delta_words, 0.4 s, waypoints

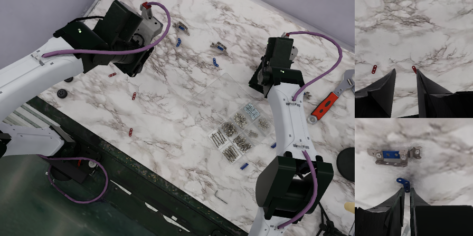R 266 750 256, 23 89 39, 86 0 -51, 8. L -125 647 282, 31 89 34, 74 0 -68, 29. Camera 770, -1 98 19, 100 1 0

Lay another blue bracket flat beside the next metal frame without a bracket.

R right 0 open 22 L right 0 tipaway 0 open 1
